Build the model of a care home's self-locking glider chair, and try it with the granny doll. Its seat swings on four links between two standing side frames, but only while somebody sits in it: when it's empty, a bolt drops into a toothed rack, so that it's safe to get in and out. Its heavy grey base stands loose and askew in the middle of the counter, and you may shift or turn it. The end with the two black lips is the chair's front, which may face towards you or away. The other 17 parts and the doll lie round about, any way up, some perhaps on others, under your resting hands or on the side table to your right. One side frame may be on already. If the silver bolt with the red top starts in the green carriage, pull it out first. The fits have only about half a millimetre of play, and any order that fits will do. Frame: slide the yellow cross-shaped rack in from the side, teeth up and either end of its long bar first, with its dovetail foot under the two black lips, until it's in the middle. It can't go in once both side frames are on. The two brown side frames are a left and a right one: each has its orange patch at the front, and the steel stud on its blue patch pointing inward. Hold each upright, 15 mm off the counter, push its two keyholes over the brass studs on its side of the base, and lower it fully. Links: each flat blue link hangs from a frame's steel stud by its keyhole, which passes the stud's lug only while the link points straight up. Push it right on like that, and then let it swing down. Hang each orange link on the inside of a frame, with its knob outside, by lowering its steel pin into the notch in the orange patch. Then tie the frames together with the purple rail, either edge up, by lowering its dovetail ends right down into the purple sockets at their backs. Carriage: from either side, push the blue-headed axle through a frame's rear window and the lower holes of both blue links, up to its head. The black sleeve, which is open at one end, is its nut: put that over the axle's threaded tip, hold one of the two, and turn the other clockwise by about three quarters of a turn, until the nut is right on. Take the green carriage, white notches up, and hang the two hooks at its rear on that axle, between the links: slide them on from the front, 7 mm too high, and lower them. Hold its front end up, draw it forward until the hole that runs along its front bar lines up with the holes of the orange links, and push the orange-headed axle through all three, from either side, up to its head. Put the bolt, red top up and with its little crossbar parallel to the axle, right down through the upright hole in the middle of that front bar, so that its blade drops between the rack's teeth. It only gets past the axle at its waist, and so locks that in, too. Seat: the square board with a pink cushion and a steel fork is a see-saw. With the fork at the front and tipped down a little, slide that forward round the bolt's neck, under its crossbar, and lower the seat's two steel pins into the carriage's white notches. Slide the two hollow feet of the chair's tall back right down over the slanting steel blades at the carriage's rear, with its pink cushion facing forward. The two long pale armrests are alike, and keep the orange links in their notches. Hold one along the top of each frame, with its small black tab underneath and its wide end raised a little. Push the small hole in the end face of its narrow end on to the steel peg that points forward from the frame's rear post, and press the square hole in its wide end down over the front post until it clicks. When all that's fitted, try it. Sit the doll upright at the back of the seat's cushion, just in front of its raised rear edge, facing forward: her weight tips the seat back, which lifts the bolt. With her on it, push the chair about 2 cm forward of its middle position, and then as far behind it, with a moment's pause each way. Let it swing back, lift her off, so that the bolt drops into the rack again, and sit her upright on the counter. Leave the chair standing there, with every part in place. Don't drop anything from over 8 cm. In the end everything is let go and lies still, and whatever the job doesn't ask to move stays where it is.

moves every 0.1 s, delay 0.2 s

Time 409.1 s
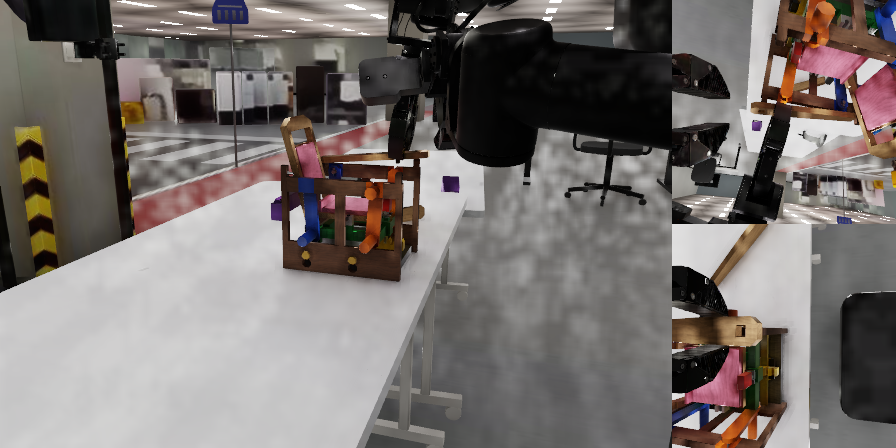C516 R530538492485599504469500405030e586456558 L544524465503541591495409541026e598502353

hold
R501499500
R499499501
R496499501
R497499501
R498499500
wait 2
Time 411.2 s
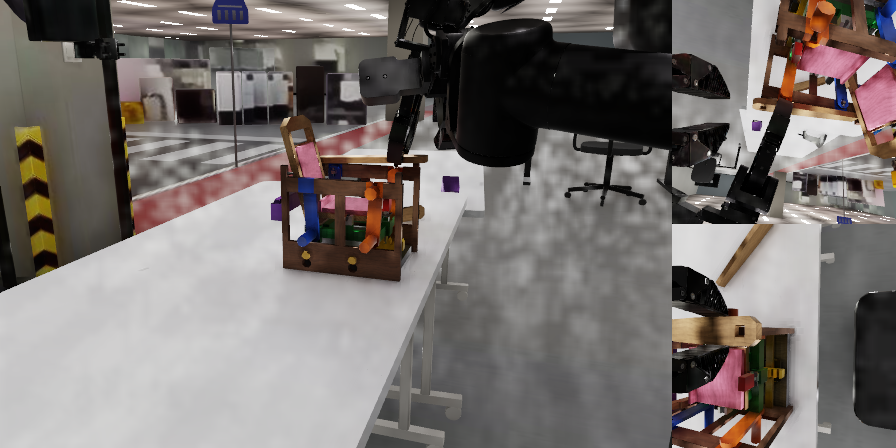C516 R529540492478597507470500405030e587458558 L544524465503541591495409541026e598502353

R502503501500501500490
R502505501500501501490
R501508501501500502490
R502508501501500502490
R503505500
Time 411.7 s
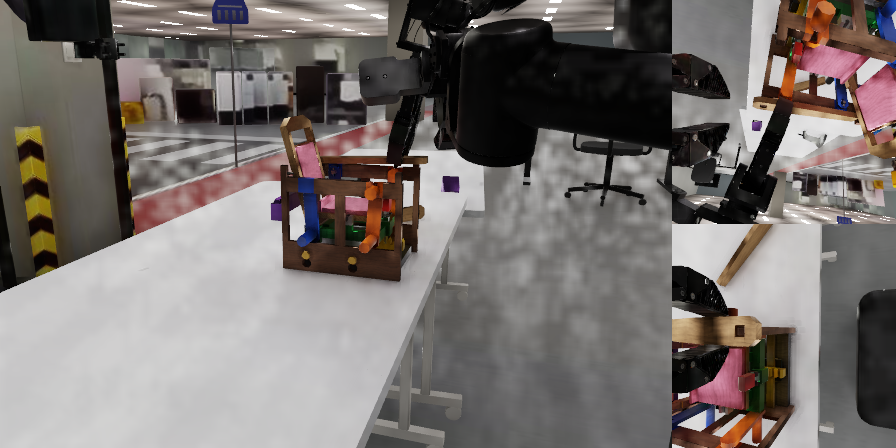C516 R529541492476597508469500405030e588459558 L544524465503541591495409541026e598502353

R503503500
R502502500
R502502500
R502502501
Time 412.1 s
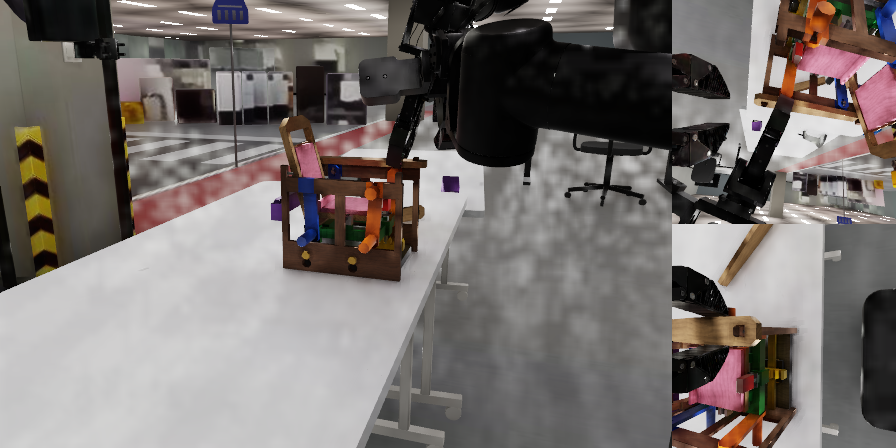C516 R529542492474596508469500405030e588459558 L544524465503541591495409541026e598502353

R502502500
R502502500
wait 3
R501501500500500500522
R501501500500500500522
R500500500500500500519
R497498501500500501508
R498498501
R498498501
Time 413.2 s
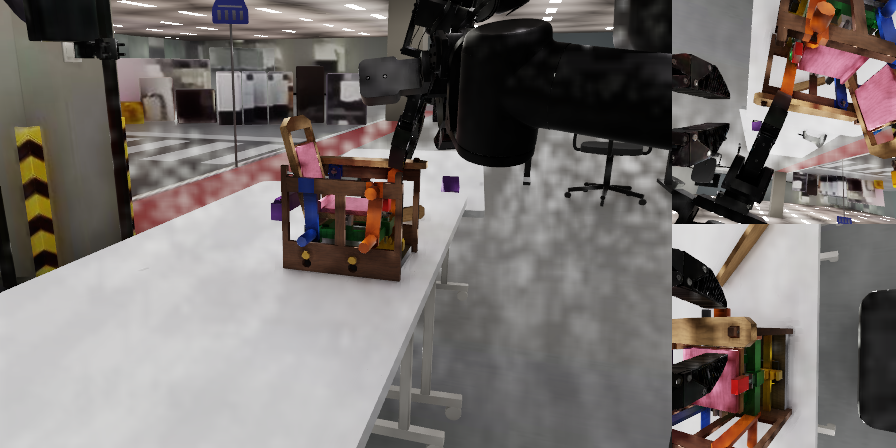C516 R530543492475597508469500405049e589460558 L544524465503541591495409541026e598502353

R498498500
R498499500
R502487499
R506475498
R505469504500496500500
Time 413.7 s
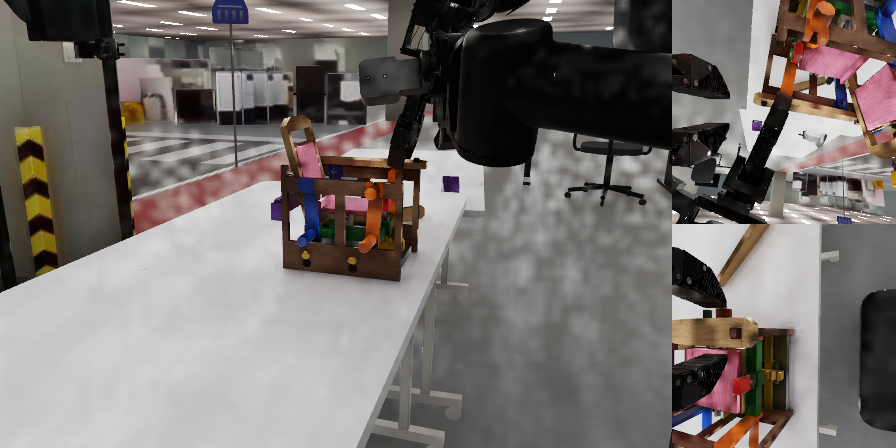C516 R530542492475596508469500405050e589459558 L544524465503541591495409541026e598502353

R502470511500493500500
R495481524500488500500
R490493531500484499500
R491499527501491499500
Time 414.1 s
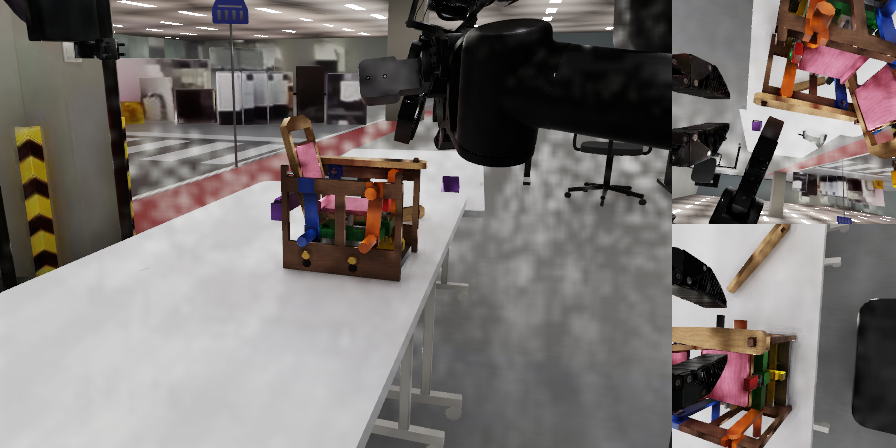C516 R532531494475597506478500402050e592453562 L544524465503541591495409541026e598502353

R491500526501491500485e508495504
R492502530500485499485e508494504
R492501526500491499489
R492506524501491500500
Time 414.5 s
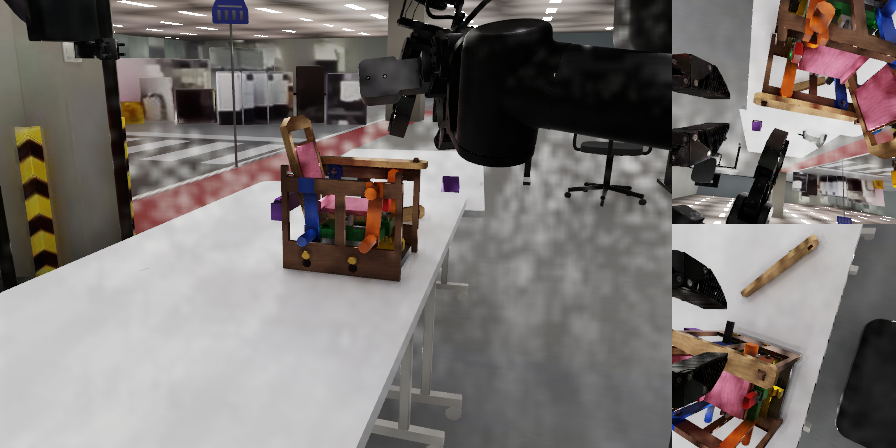C516 R529531505476597500498500400043e596448564 L544524465503541591495409541026e598502353

R492513526500486500500
R493512526501490499500
R494517521501493499500
R495526517500492499500
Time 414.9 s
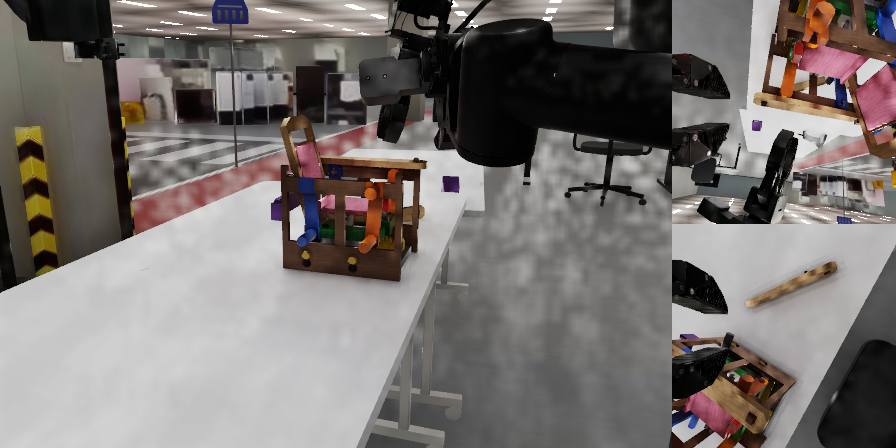C516 R527534515476597496516500401036e597447565 L544524465503541591495409541026e598502353

R497532518500492498500
R500521511500495498500
R501522510500495498500
R498530512500493499500
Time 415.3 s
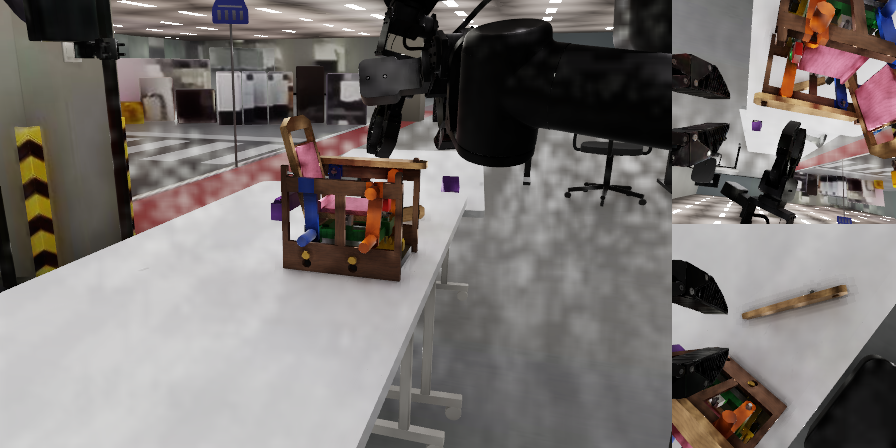C516 R523543522477597494527500404036e595448564 L544524465503541591495409541026e598502353

R501534514500493498500e498515496
R502524509500496498500e500512497
R501518507500497499500
R499517507500496500500
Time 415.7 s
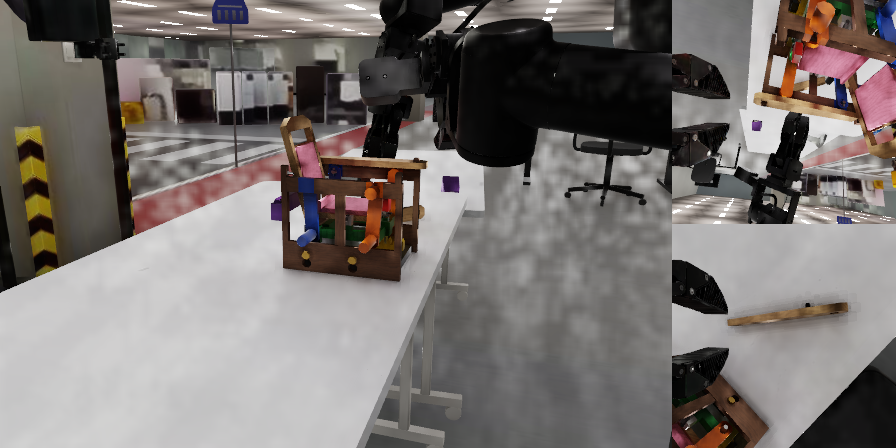C516 R522554527479597492536500407036e594452563 L544524465503541591495409541026e598502353

R501518507500497499500
R502515505500497499500
R501512504
R502511503500499499500
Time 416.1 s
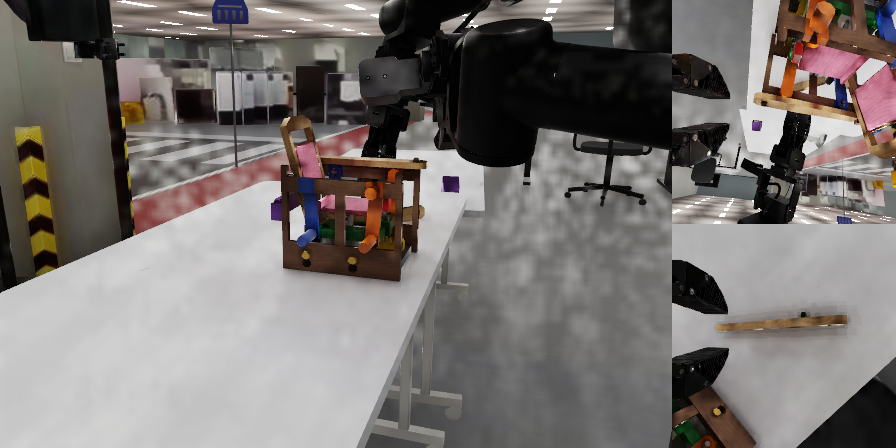C516 R521560530479597491541501409036e594454562 L544524465503541591495409541026e598502353

R501510502500498499500
R501509503
R501508503500499499500
R502509503500498499500
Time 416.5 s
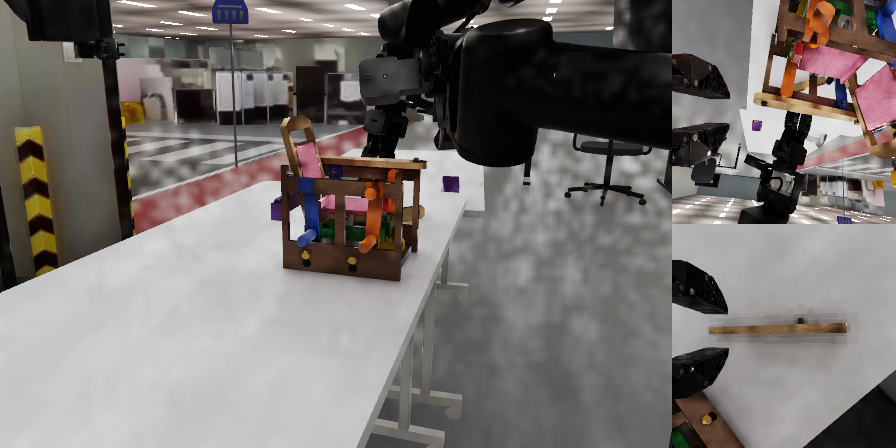C516 R521563532480597491543501410036e593455562 L544524465503541591495409541026e598502353

R502507501
R502504500
R502502499
R502502500
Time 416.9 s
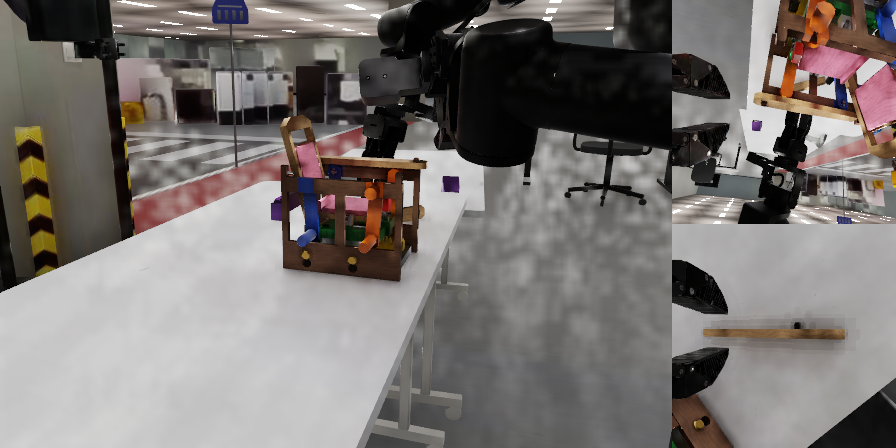C516 R521565533480598491545500410036e592455561 L544524465503541591495409541026e598502353

R502502500
R502502500
R501501500
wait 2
R498515498
R496529497
R500529496499501498500
